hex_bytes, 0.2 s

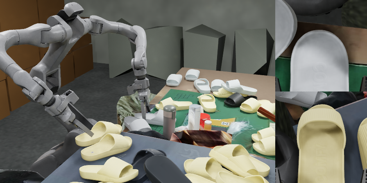R -254 701 1393, 49 77 41, 64 0 -77, 119. L 57 839 1872, 15 99 -3, 25 0 97, 119. Camera 879, 0 34 94, 100 0 0

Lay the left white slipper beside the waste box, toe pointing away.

8008008008008008000337E17FA8778027F27FB024
